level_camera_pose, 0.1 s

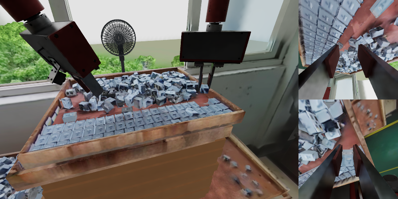R 166 176 407, 0 100 0, 97 0 -24, 19. L -141 141 311, 27 91 31, -77 1 64, 33. Base. Head -14 30. Camera 217, -1 49 87, 100 2 0
R541544352500600500597500476019 L465535328527591531423501564033 B500500500 E500500

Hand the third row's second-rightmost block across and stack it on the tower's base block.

R541544352500600500597500476000
